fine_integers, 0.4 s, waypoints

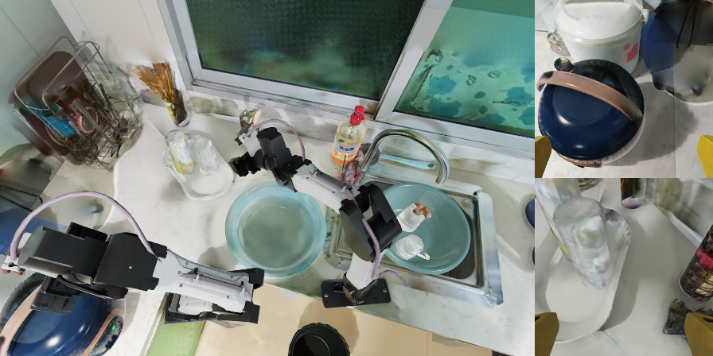R 417 74 181, 62 59 -52, 69 -72 -1, 80. L 41 420 395, 17 79 -60, 98 -21 0, 94. Camera -120 31 972, 49 -3 -87, -8 -100 -1
41706,7392,18129,-22807,-9050,-12793,7951,4061,42003,39491,-18585,-15067,-9357,9385

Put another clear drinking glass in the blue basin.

44533,16195,18010,-20908,-10821,-12376,8038,4050,42013,39483,-18589,-15062,-9356,9400
